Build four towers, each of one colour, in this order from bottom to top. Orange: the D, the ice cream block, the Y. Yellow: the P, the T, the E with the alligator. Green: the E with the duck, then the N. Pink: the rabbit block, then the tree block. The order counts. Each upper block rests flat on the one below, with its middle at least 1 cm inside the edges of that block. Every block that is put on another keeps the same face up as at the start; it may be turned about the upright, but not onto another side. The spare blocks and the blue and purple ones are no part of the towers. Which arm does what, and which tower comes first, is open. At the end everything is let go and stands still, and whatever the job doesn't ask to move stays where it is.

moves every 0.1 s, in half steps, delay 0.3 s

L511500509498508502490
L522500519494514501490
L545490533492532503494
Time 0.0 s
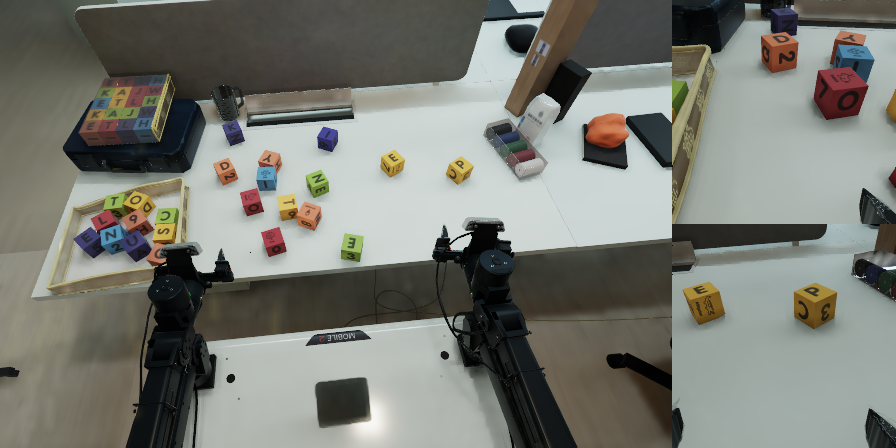C557 R568682364501523597600506498088 L416687351493530595600498508088

L557478545492544503500
L567476552491560505500
L568478554489568507500
L571480550487576511500
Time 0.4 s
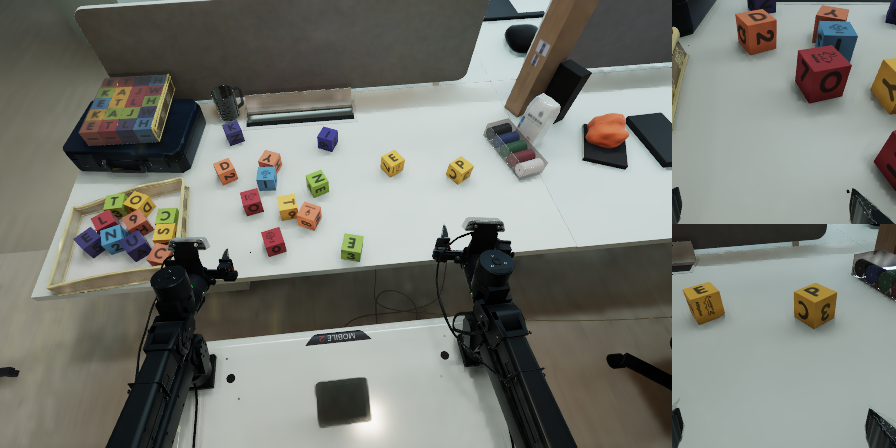C557 R568682364501523597600506498088 L421690354504539592600498496078

L569484546484578514500
L566492538484580516500
L565498534482580518500
L563500527484580520500
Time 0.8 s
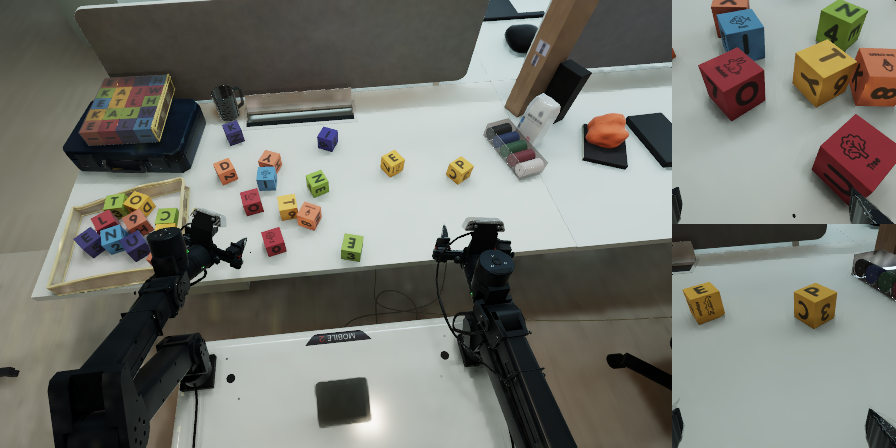C557 R568682364501523597600506498088 L432687364538550577590498456078

L564500525484580520500
L562502521485580522500
L560502519487580523500
L558502519491578523500
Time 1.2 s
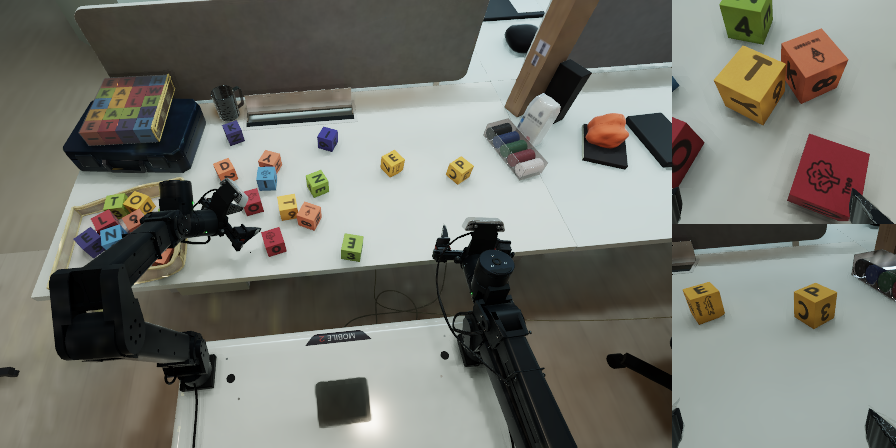C557 R568682364501523597600506498088 L442686374561564546560500420078

L554504520493574525500
L552506522495570526500
L550506522497566524500
L546508519498556520500
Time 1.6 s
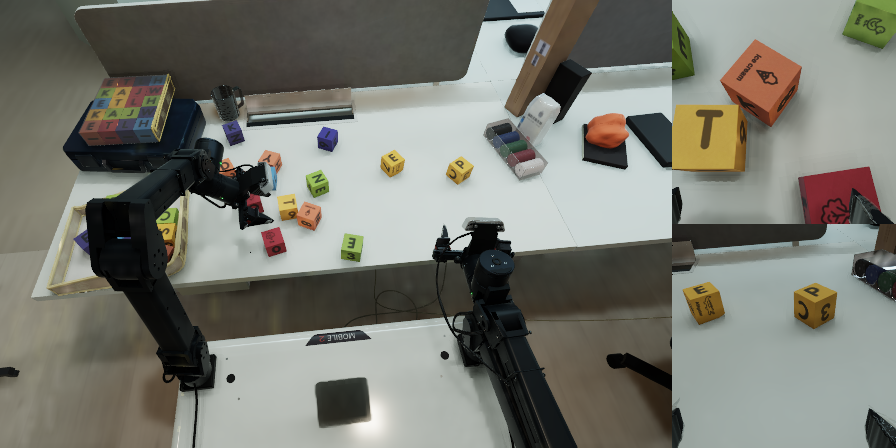C557 R568682364501523597600506498088 L453686382564576510515500401078

L542510517498548516500
L529514509497534512500
L518518500497524510500
L507508493497512506500
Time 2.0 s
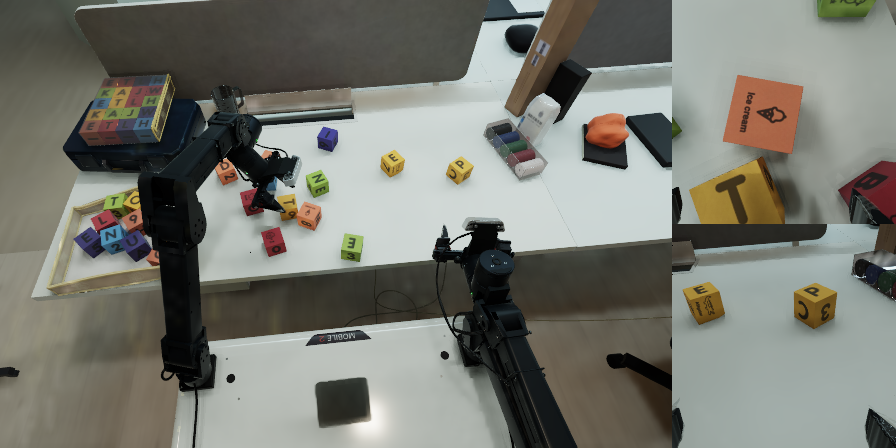C557 R568682364501523597600506498088 L463688391552585488476501403078

L501500492498506502500
L499494490
L499494490
L499496490
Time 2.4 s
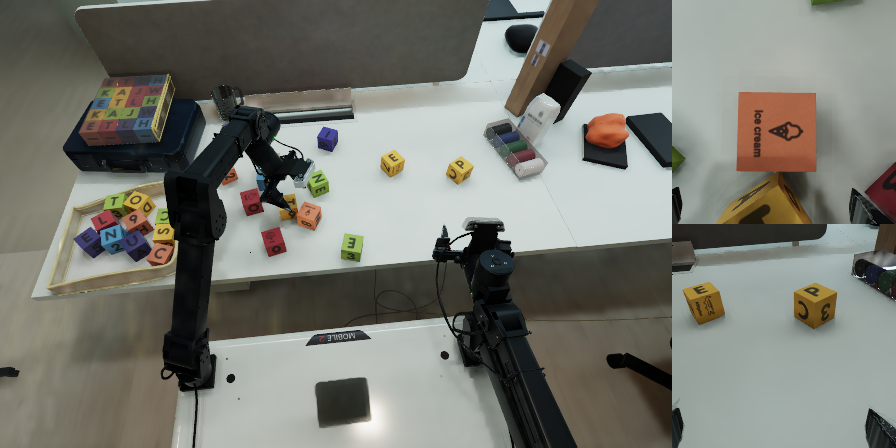C557 R568682364501523597600506498088 L467691393545587482463500407078

L501496490
L501496494
L500496496
L502496498
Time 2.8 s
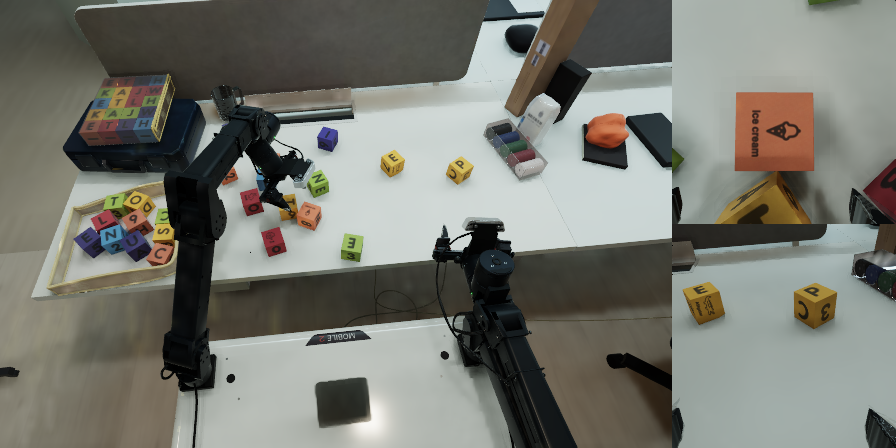C557 R568682364501523597600506498088 L466691392545587481462499408078

hold
hold
R491500505498500498490 L519522492
R483500508498498498490 L536548486498498498500
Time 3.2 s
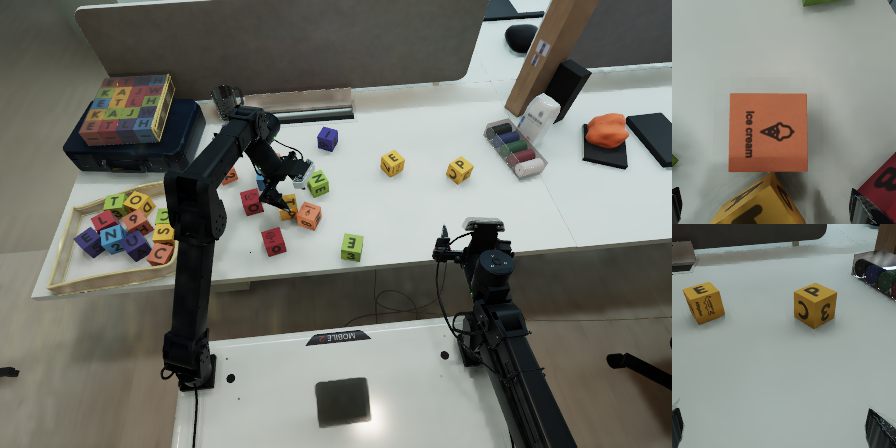C557 R568682364501523597600506498088 L466691392545587480462498408078

R474494517498498496494 L544562487
R469488523498500498500 L545560493
R463484526498500498500 L530546499504496498500
R463482528500498500500 L518536502
R456484531498496500500 L507518505
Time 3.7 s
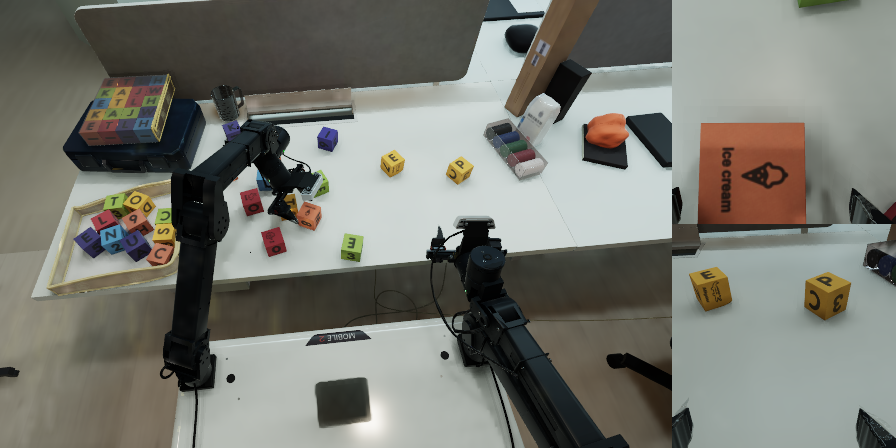C557 R564684366499529596600502500079 L471700388544587478461496408078

R450484535494496499500 L504506504
R439486539490494501500 L502502504502498498460
R433488541488492503500 L502502502502498500460
R427490542484490502500 L502498502502498500460
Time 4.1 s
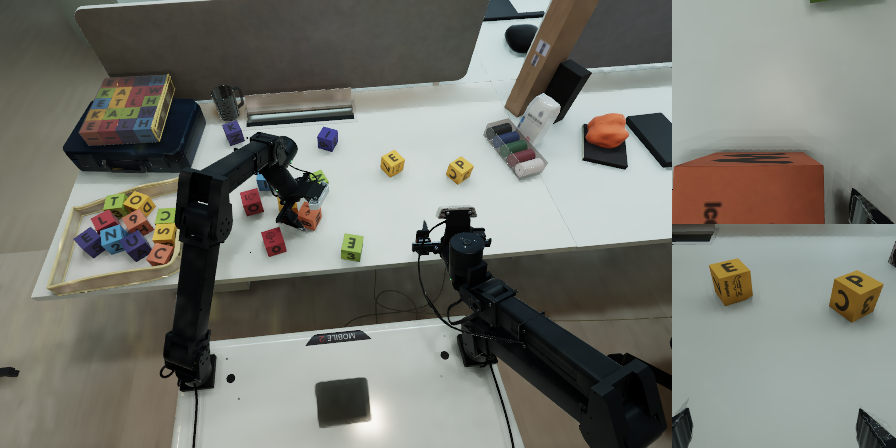C557 R555684371496534594600499504079 L474706388545587479462497408078

R427492542480490500500 L502496502500498500460
R425500540476488497500 L500496502500500500460
R425506538474484497500 L500496502500500500460
R423506536474484497500 L500468500500500500460
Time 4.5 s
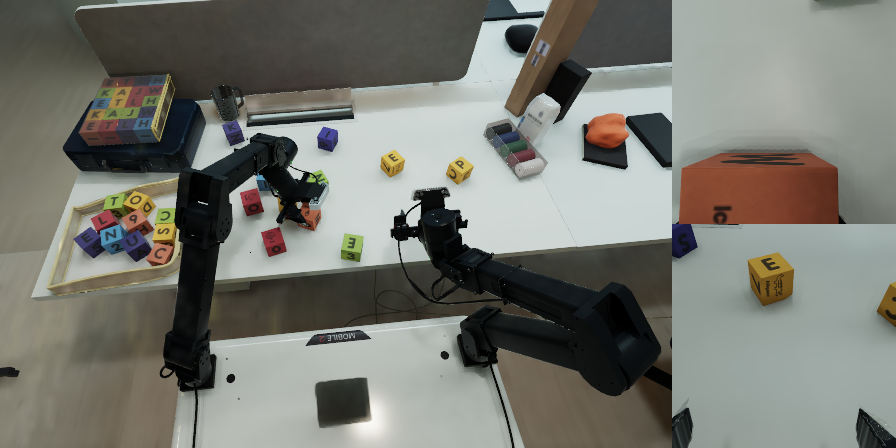C557 R542683379490544589599499511079 L474707388545587480463498407043

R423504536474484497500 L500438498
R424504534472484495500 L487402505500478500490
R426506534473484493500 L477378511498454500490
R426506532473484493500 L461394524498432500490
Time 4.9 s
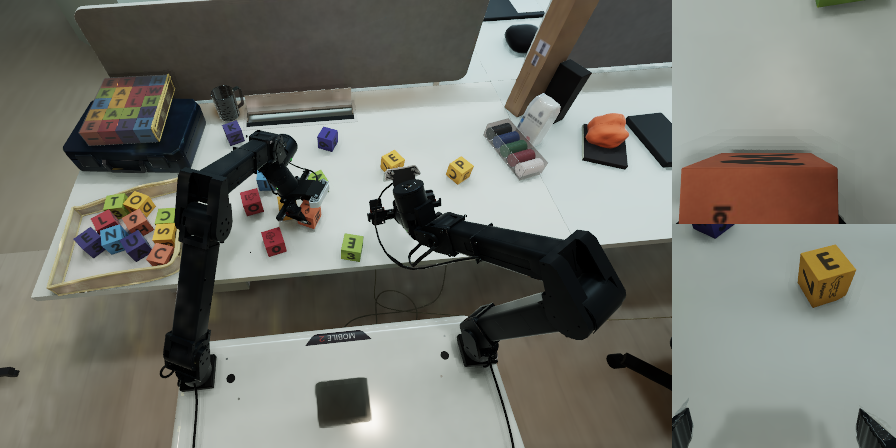C557 R528683387484558580598499521079 L474703389545587480463499407043

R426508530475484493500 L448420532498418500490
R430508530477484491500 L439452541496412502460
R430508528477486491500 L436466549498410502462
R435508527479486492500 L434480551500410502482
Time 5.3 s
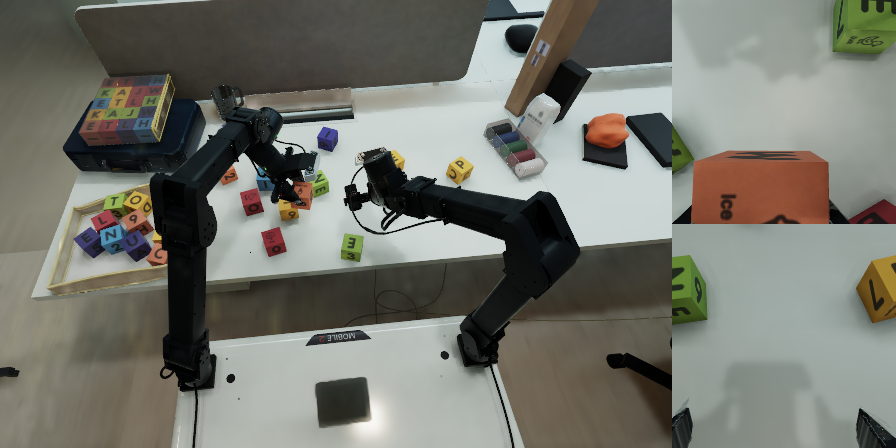C557 R513683395479571567595500530079 L470683391549587495492499400042

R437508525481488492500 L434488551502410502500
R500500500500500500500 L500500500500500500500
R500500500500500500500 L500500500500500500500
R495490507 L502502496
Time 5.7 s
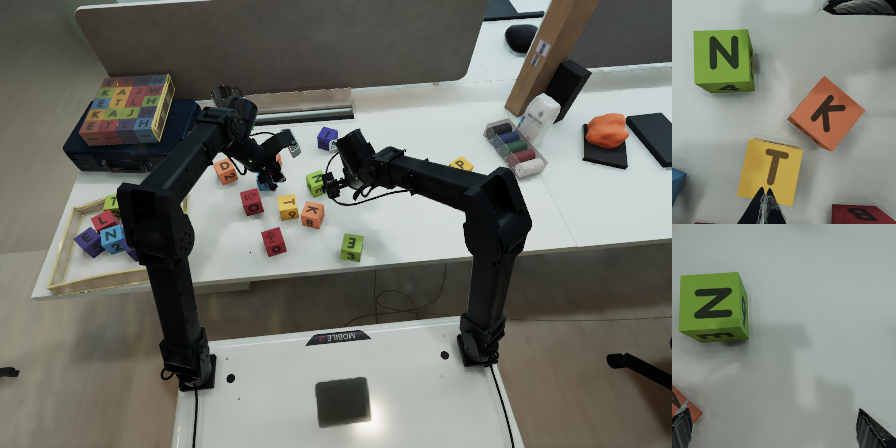C557 R499684403477580556593500538079 L458677397544588520545497411000

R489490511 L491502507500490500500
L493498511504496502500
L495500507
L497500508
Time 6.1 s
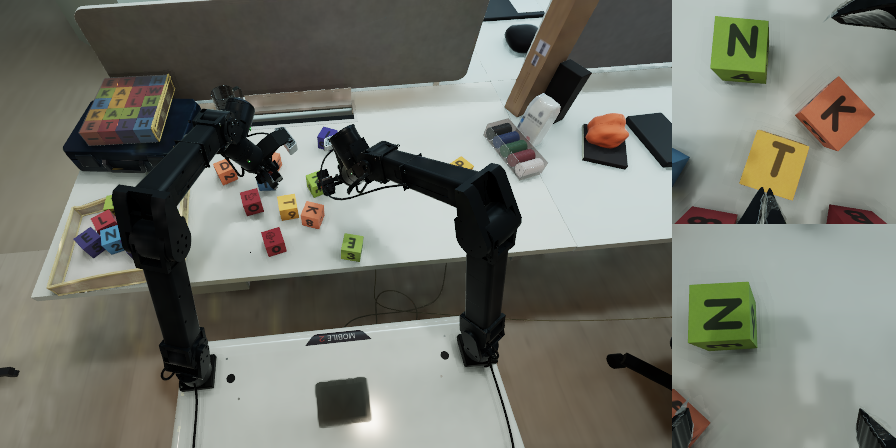C557 R498684404477580555592500539079 L457677397543588521550496413000

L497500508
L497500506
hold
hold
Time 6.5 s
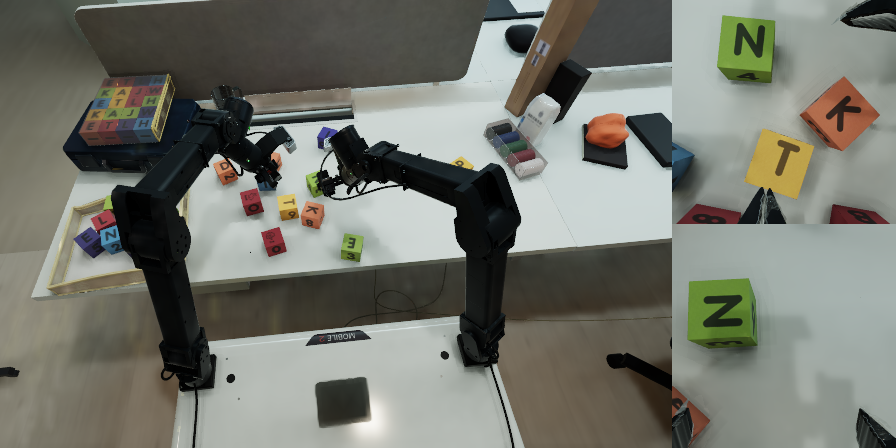C557 R498684403477581554592500539079 L457676397542588522551497414000

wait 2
R522496486500502500500 L513510493497510506540
R541492473500504500500 L525520489494522513540
R574482452502510500500 L537532478487538525540
R591476442502514500500 L537538472484548534540
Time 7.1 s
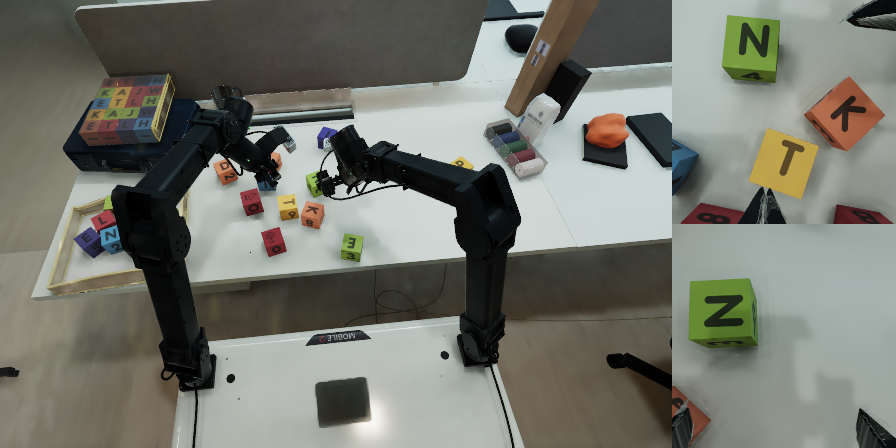C557 R498684403477581554592500539079 L457676398542588522551498414005

R602476437502520500500 L532538469486554539534
R604482435502522500500 L528538469487556541518
R606486432500522500500 L525536471491556541505
R604488431500520500500 L525534471493556542500
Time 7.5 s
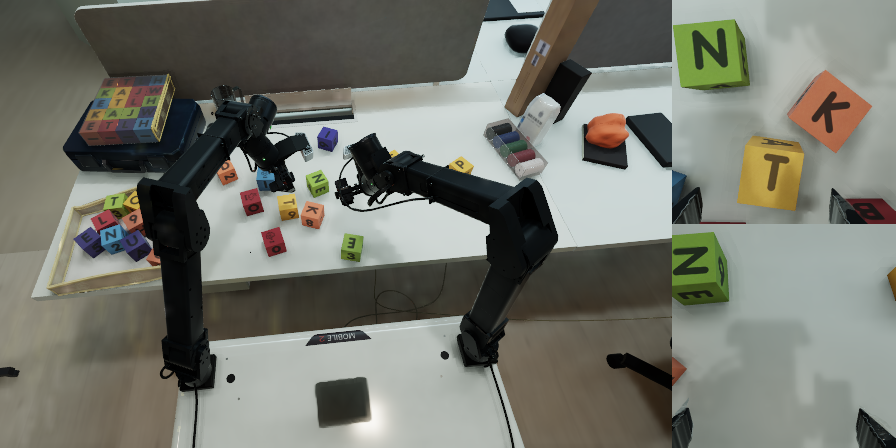C557 R512681393480581556594500534079 L464680396531594510530500405066

R598496437500518500500 L525534471497552540500
R593504440498516498500 L523534470500550538500
R565516457498510498500 L519528478501538528500
R542522471498506498500 L514522485500526520500
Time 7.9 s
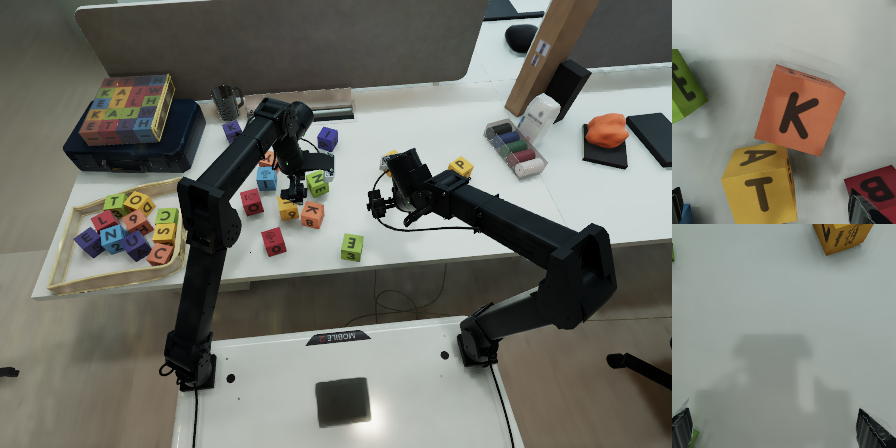C557 R531677380487580559598500522079 L470686393509600500496500400077

R517518488 L505514491499512512500
R506506497 L495508493497504508500
L493504493496502504500
L495504493
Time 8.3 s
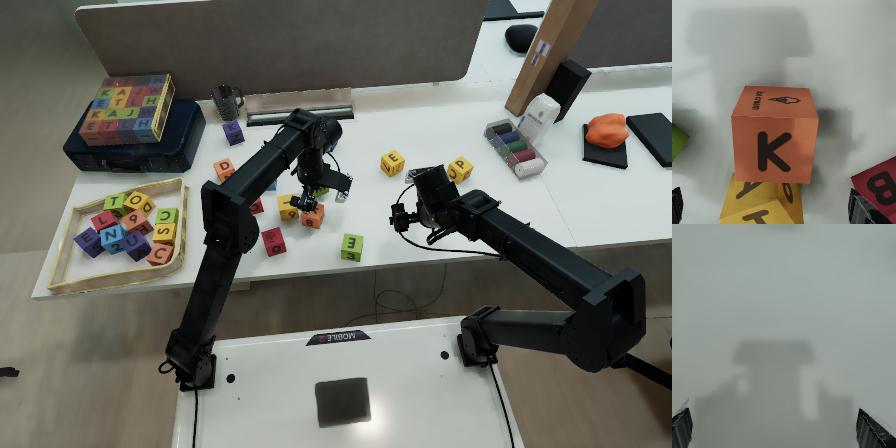C557 R543679372492581559599499515079 L476690390493600502473500404077

L495506493
L495506493
L496506496
L498504496
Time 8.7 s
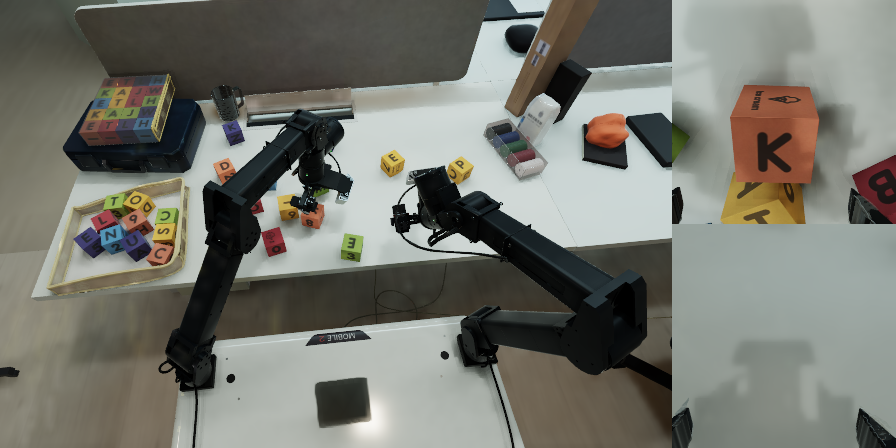C557 R543679372492580559599499515079 L475690390493600502473500404077

hold
hold
hold
L500524500505502513500
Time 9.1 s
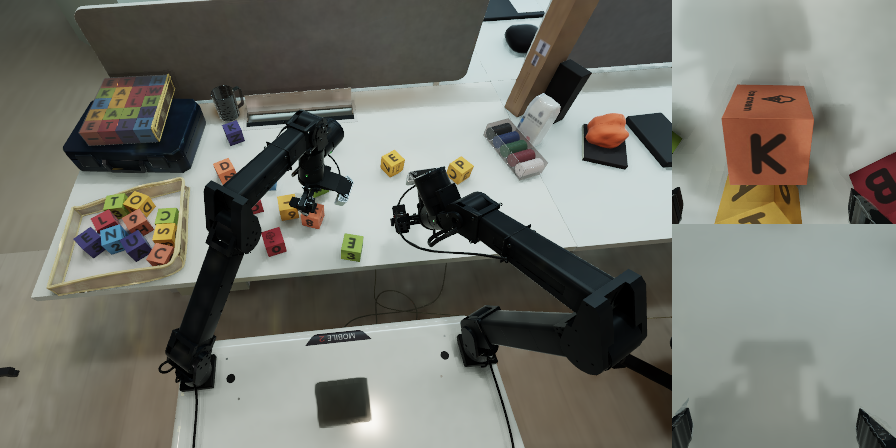C557 R543679372491580559599499515079 L475690390492600500473498404077

L500550500507502525500
L502564504509500523500
L504568504506498515500
L501554508505498507500
L499542508506498503500
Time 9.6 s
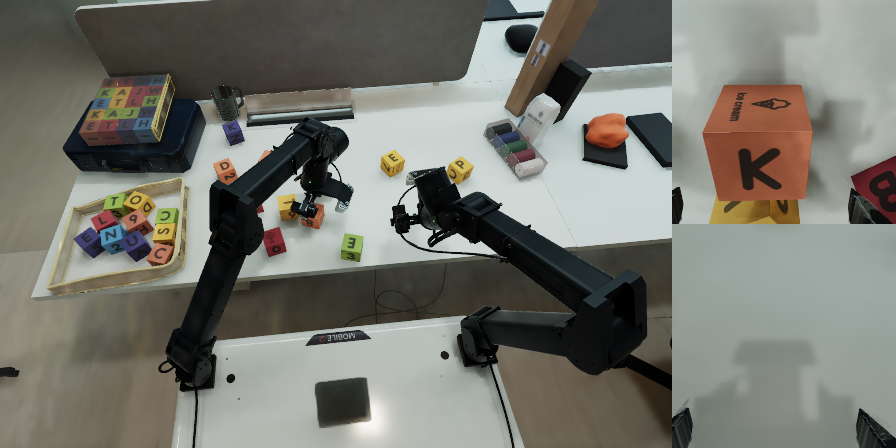C557 R543679372491580559599499516079 L474696389483598501471496404077

L501522506
L499506506
L499496506504498500460
L498496504504498500460
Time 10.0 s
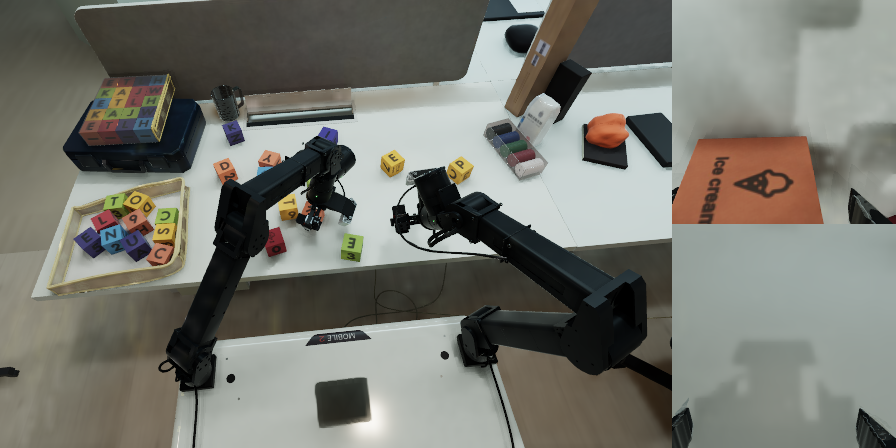C557 R543679372491580559599499516079 L475706389478598502471496404077

L499496506504498500460
L499496506504498500460
L500492504502498500460
L500492502502500500460
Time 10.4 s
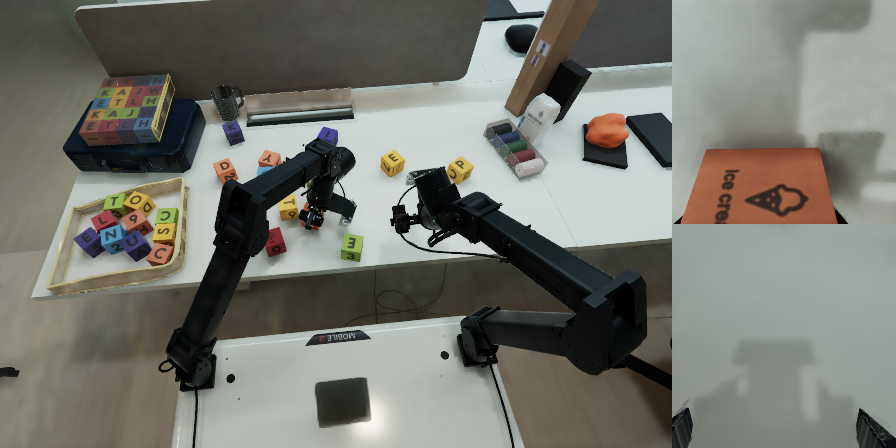C557 R543679372491580559599499516079 L475707389479598503471496404044

L500466502500500500460
L498442500
L490418501495482487490
L480414500491466475490
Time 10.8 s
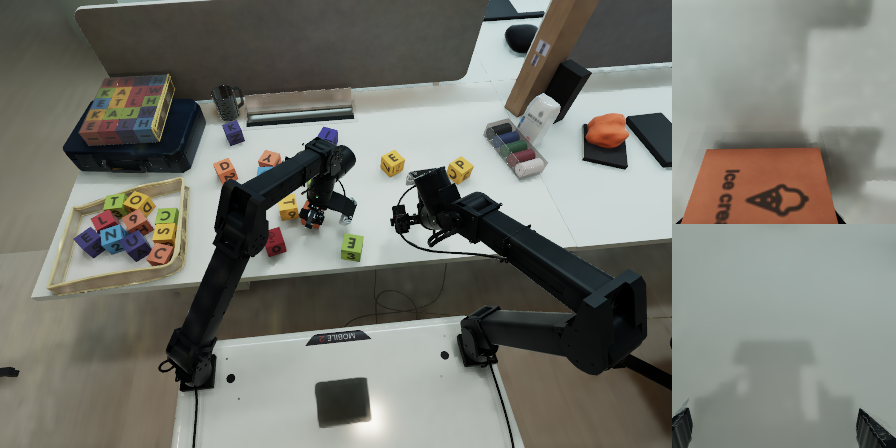C557 R543679372491580559599499516079 L475705390479598505471498404043

L473432503490448461490
L473452505491440455490
L479462510498436449490
L484464518506436446490
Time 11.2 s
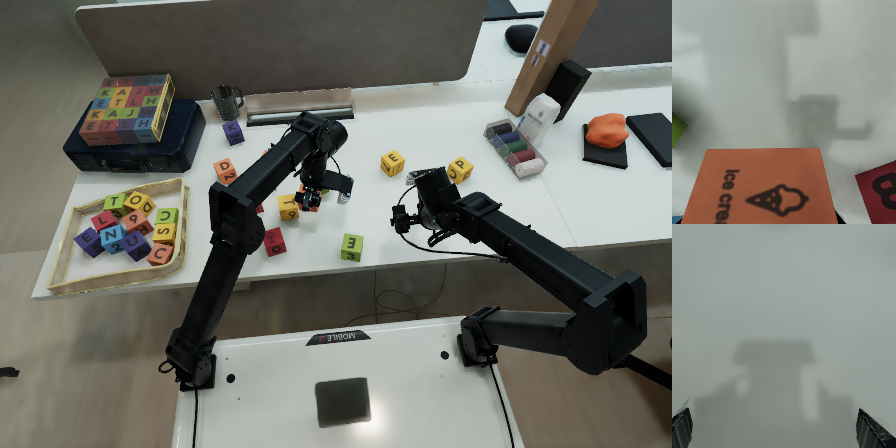C557 R543679372491580559599499516079 L473690392489599502485501401043

L485470526514436447490
L484474530520436448490
L484478534526436449490
L482478538532436451490
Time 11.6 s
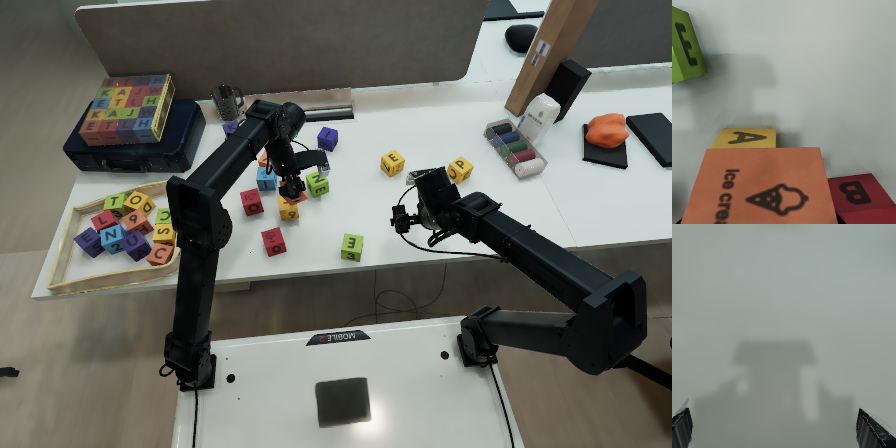C557 R543679372491580559599499516079 L465683393520598505532498405043

L481480542537436456490
L479480542541438458490
L477478544544438463490
L471476545548438467490
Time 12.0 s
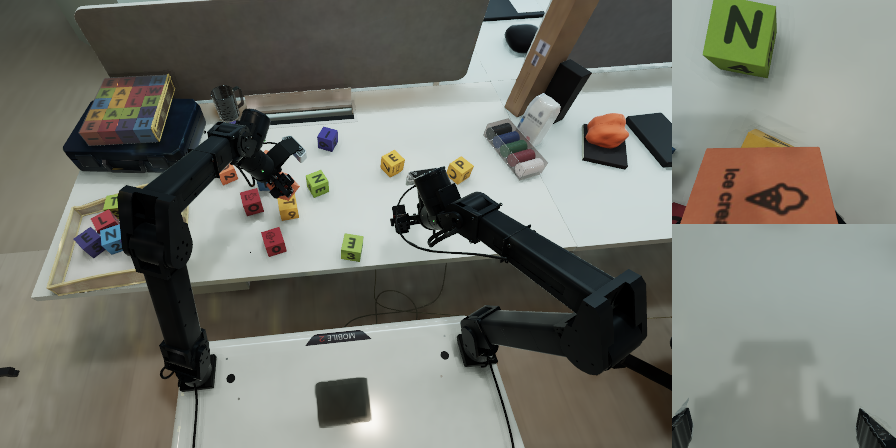C557 R543679372491580559599499516079 L460682395536589529564500423043

L464474548551436474490
L461474546553434476490
L457474545556434482490
L451474545560434487490
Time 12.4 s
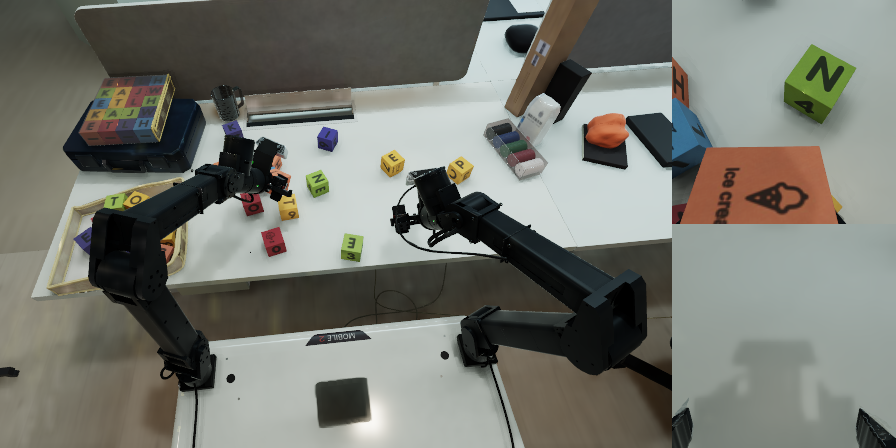C557 R543679372491580559599499516079 L455682400532571563588501453043

L449478544557438492490
L447488538551444496490
L463494526538460498490
L478496516526474499490
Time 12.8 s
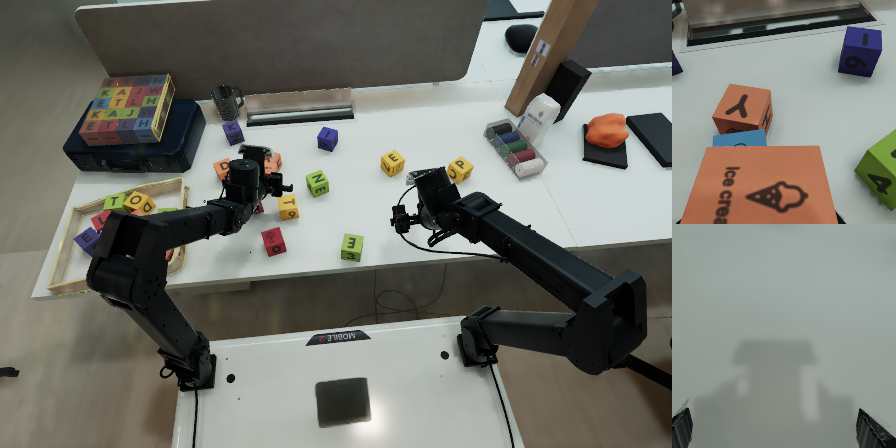C557 R543679372491580559599499516079 L446682408501541591600504498043

L493494507516488498490
L498492504508496497490
L500492502506500499490
L502494502
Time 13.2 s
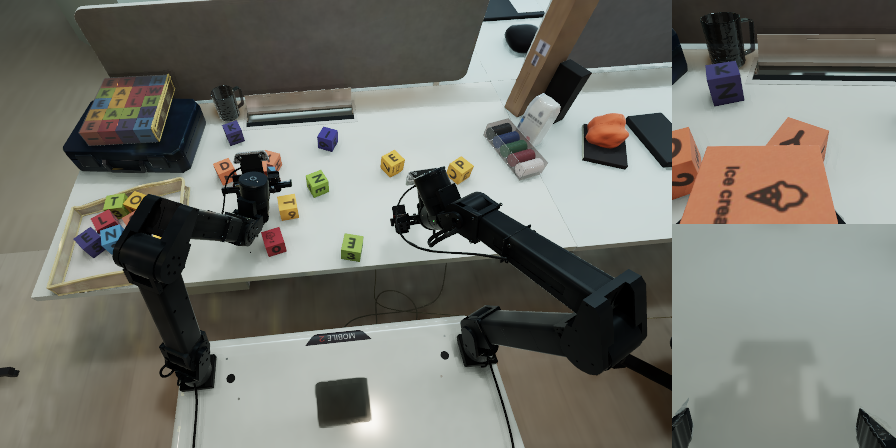C557 R543679372491580559599499516079 L441683412484526595599504516043

L502494502
L502496502
hold
hold
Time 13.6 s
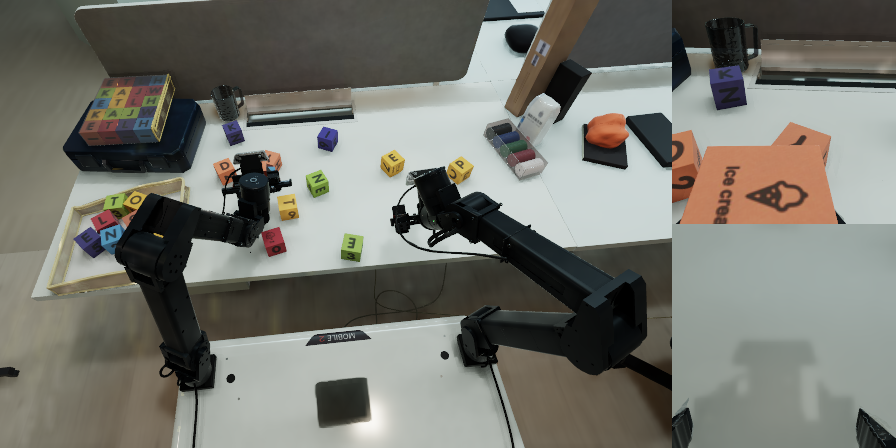C557 R543679372491580559599499516079 L441682412483525595599503517043

hold
hold
R485500510 L472500519
R470502519500496500500 L441500540
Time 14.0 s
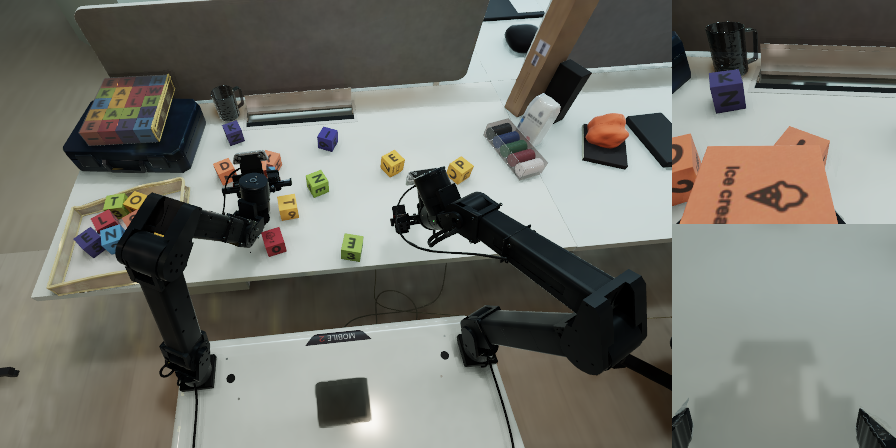C557 R543679372491580559599499516079 L441682412483523596599502517043

R450500535500494500500 L411500560
R436498545498494500500 L402500567
R428498550498494500500 L408512566
R428500550498492500500 L415522561
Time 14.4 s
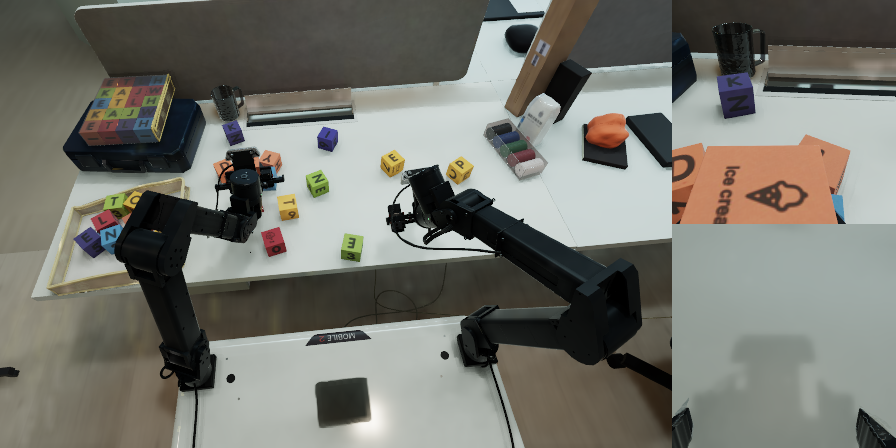C557 R538681375490581557598499518079 L431682418482523596598502518043

R430500548498490500500 L438534545
R430500546498490500500 L458536533
R427500544496488500500 L480532520
R427502544496486500500 L495526511
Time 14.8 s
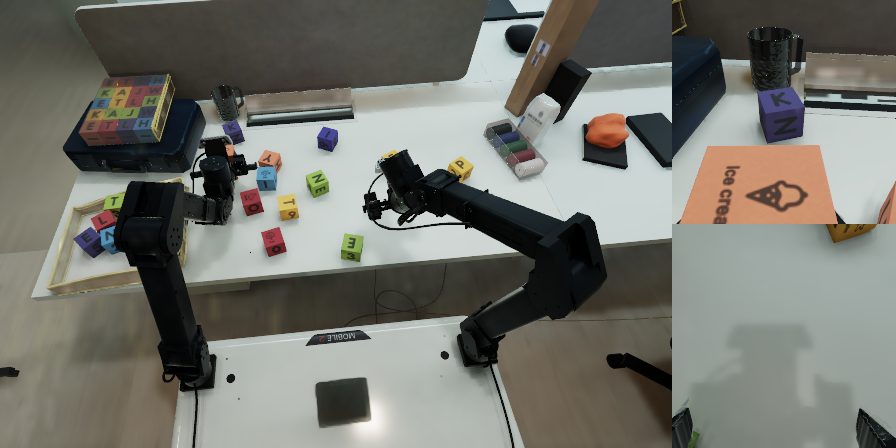C557 R524681384487583555597499524079 L413687429481524595598502519043

R429504542494484497500 L499514506
R429506540492484497500 L500506504
R429508538492486497500 L502502504502500500535
R429510538494486497500 L500500502500500500535
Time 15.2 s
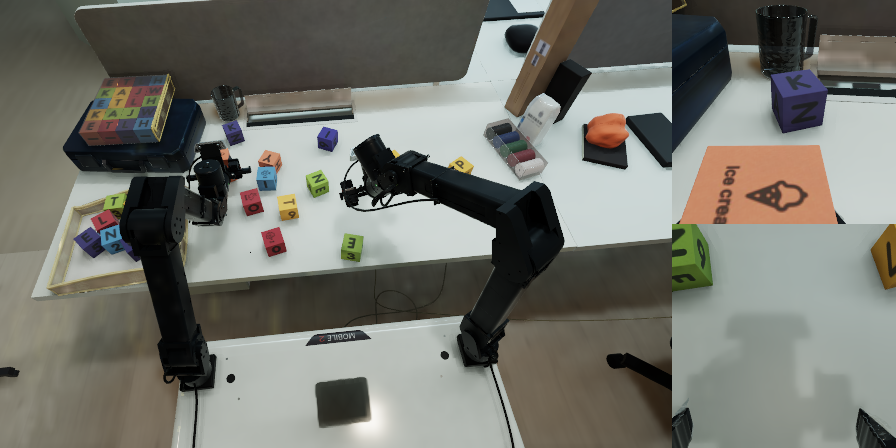C557 R512682393483584552595500530079 L410693431483525595598502518043

R431512536494486495500 L500498502500500500529
R431512536494488497500 L500494502500500500509
R436518533494490497500 L500466498
R442522532494490497500 L500438496
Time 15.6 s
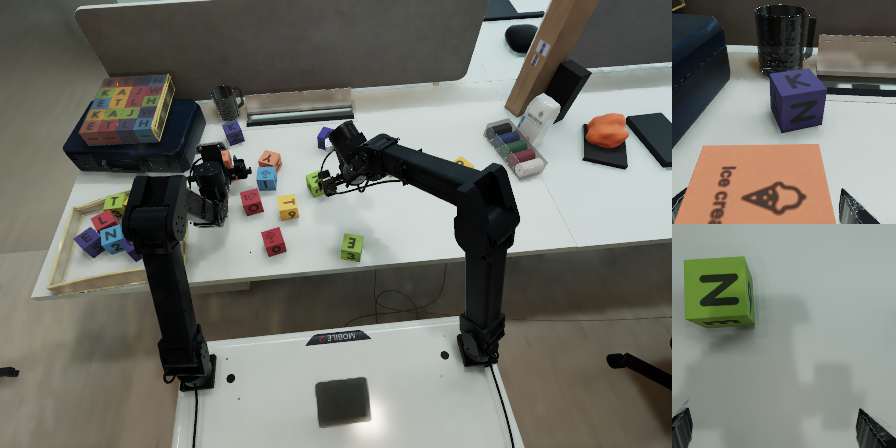C557 R496684403480586547592500540079 L411694432483524596598501517076

R462522518496492498500 L503410476
R479520508 L505402458
R490510501 L503430456
R492502499 L504460462
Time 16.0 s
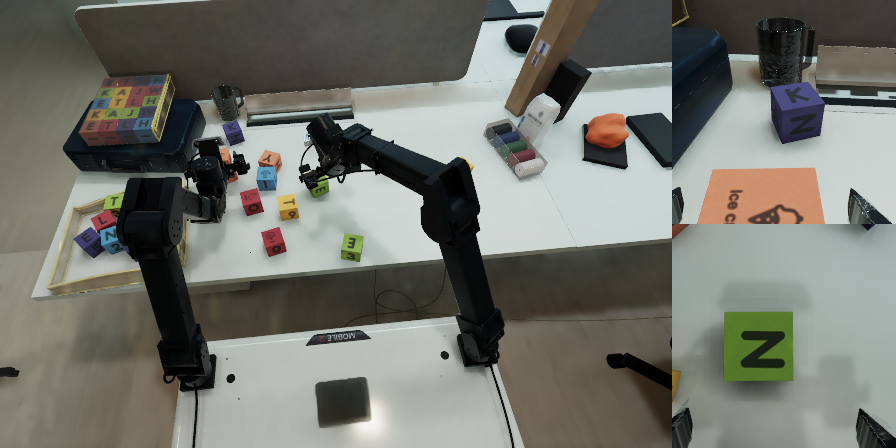C557 R485688410478587544590500545079 L410684430483523596598501517077

R494496497 L502492478
R496496498 L499498492
R496496498
R496496498
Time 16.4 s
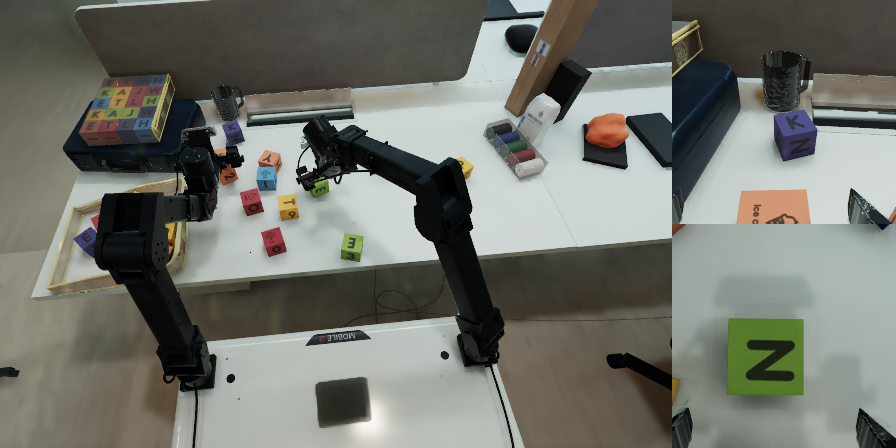C557 R484689410478587544589500545079 L411674424483523596599501517077

R498496498
hold
hold
hold
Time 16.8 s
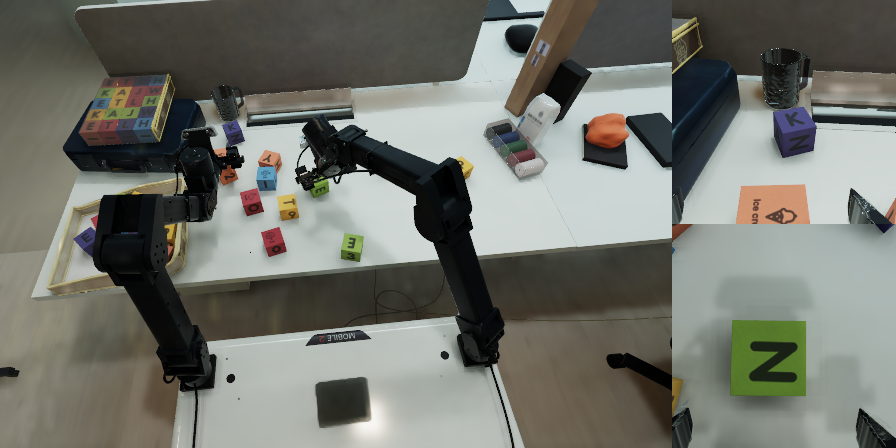C557 R484689410478587544589500545079 L411674424483524596599501517077

hold
R488524517 L514504504494504497500
R476550534500502500500 L527508507488508497500
R475572539 L541510511480514496500
R482576538 L547512511476520495500
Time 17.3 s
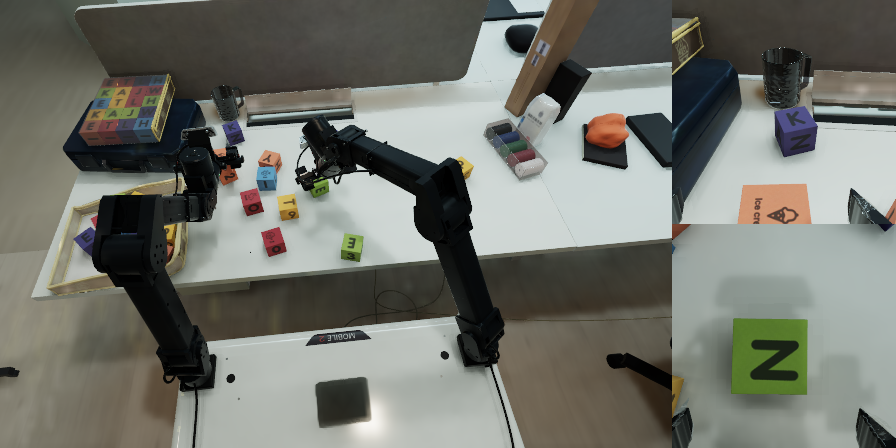C557 R484689410478587544589500545079 L411674423483525595599502517077

R486552531 L547516509472522497500
R490536521 L545518509470522499500
R495518511 L542520507468524498500
R497508508 L540526507468524500500
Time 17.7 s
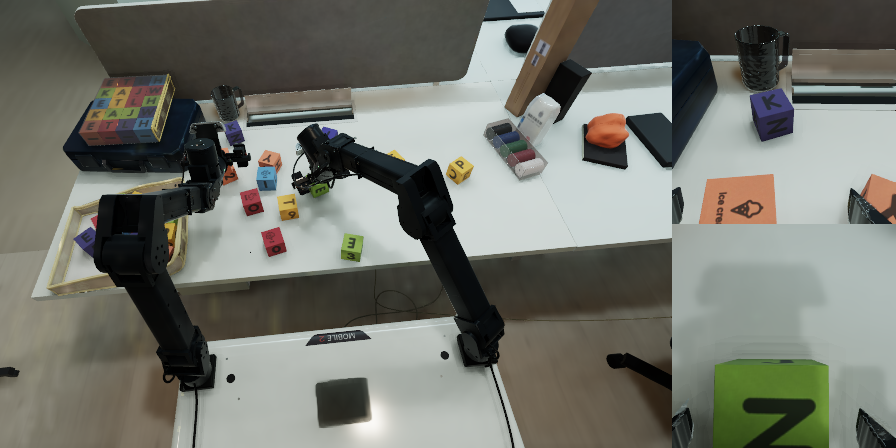C557 R480702416479588543589499545079 L418676425491536593600501509077

R500504504500500500460 L540530505468524502500
R500506502500500500460 L538528502468522502500
R502506502500500500460 L540526503468524502500
R502504502500500500460 L540528503467524504500
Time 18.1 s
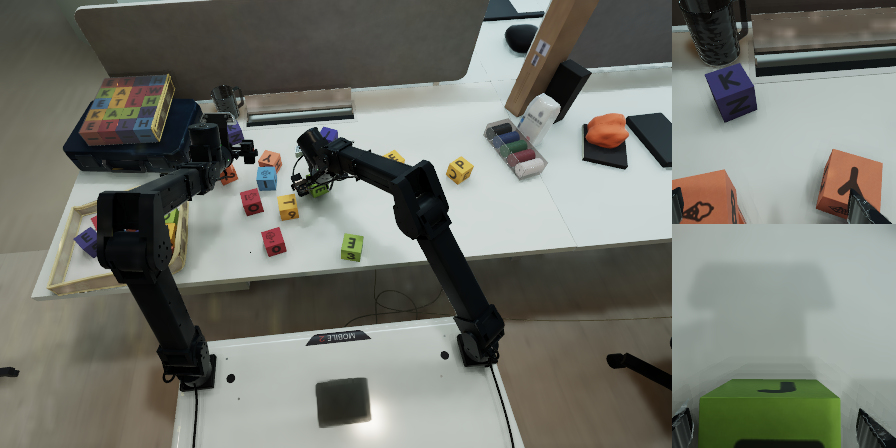C557 R479705418478587543589500545072 L425677427503552585600501496077

R502502502500500500460 L540530501467524504500
R502500502500502500460 L542532501467524504500
R510476487500502500460 L542534501469522507500
R517452472 L540538501471522507500
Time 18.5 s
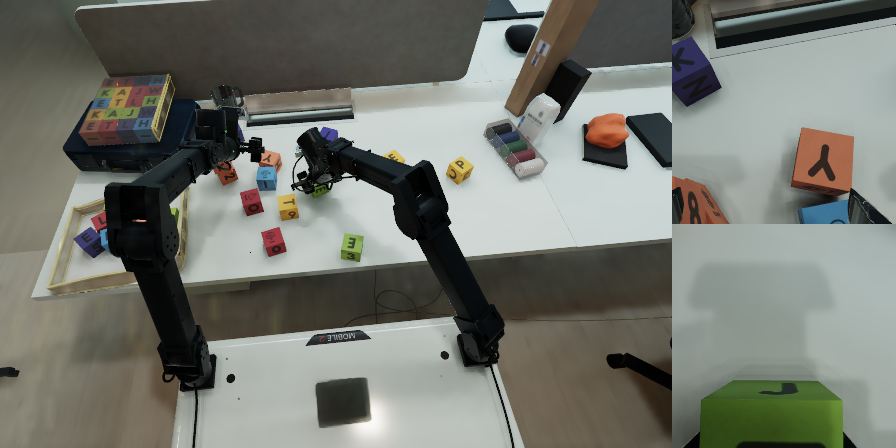C557 R479705418478587543589500545043 L431680428512567573598501483077

R539424438500484500490 L530538497477518505500
R552406417502468500490 L519536494484512502500
R561414406504444502490 L511522495492506501500
R567434403504426502490 L506510497
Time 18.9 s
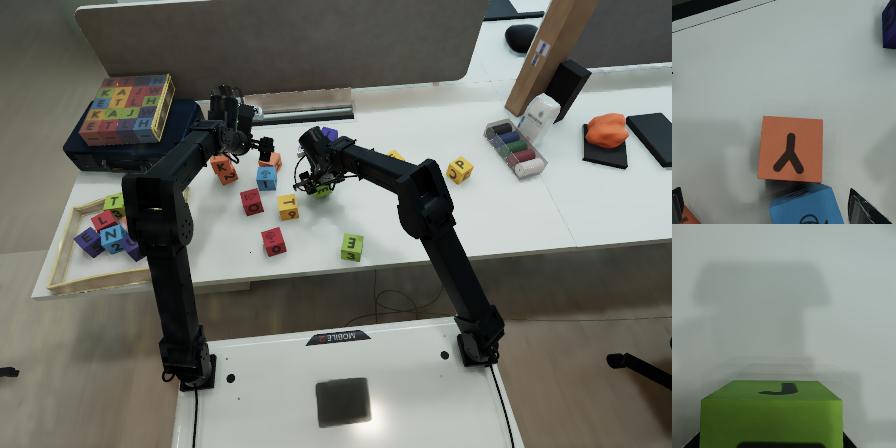C557 R482701414479588542589500546043 L438684430518579559596501470077

R568452399502414502490 L504504500
R570458397502410500490 L504502500
R568468395502418500490
R567478391500426500490
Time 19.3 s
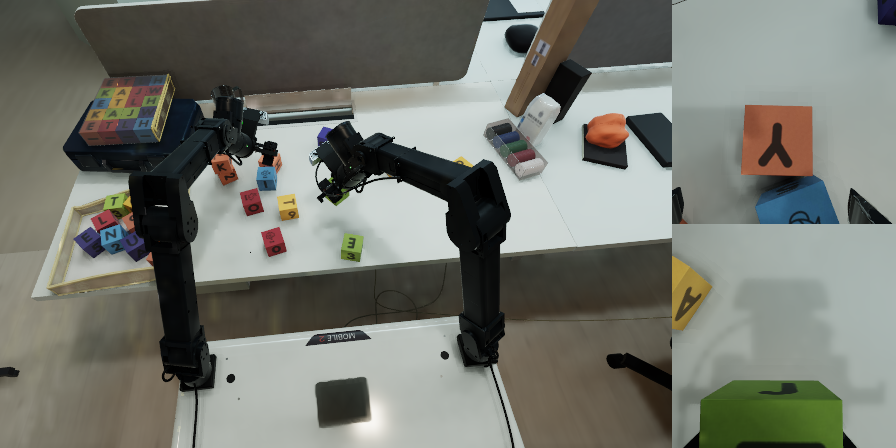C557 R496685394462588529562501578043 L439687429518582555595501468077

R549498421500448500490 L502504500
R530514447498468502490 L502504498
R511514473498484502490
R501504488498492502490
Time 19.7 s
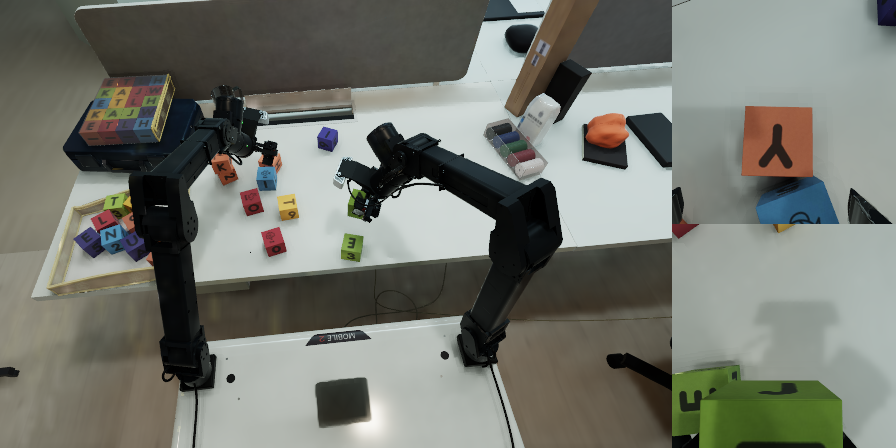C557 R508679377453587511523500597043 L439687429518582555594501467077

R496498496
R498498496
R498498496
R498498496
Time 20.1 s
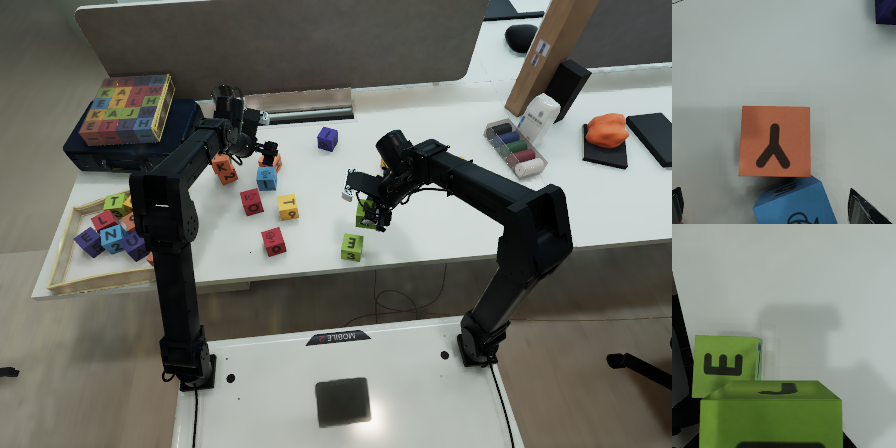C557 R510681374452588507516500599043 L439688429519582554594500467077

hold
hold
hold
hold
